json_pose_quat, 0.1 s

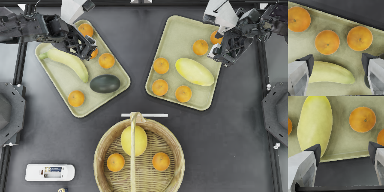R 180 -205 139, 16 34 -93, 92 -40 1, 62. L 197 174 137, 31 -21 -93, -59 -80 -1, 63. Camera -167 -19 839, 27 2 -96, 0 -100 -2
{"right": {"position": [0.180, -0.205, 0.139], "rotation": [0.102, -0.820, -0.540, -0.163], "gripper": 0.062}, "left": {"position": [0.197, 0.174, 0.137], "rotation": [0.054, 0.932, -0.308, 0.182], "gripper": 0.063}}

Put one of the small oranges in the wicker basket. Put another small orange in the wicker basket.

{"right": {"position": [0.244, -0.237, 0.115], "rotation": [0.098, -0.837, -0.515, -0.157], "gripper": 0.063}, "left": {"position": [0.271, 0.192, 0.116], "rotation": [0.045, 0.948, -0.258, 0.180]}}
